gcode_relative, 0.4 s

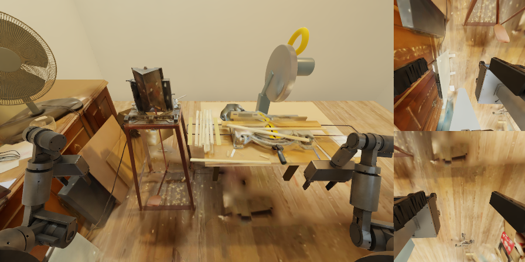R 476 -547 42, 0 -3 -100, -2 -100 3, 96. L 474 538 60, 1 -1 -100, 4 -100 1, 96. Base. Camera 60 -3 747, 75 0 -66, 1 -100 0

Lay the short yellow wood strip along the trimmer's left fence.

M100 (base) 19.5 1.5 -1.4
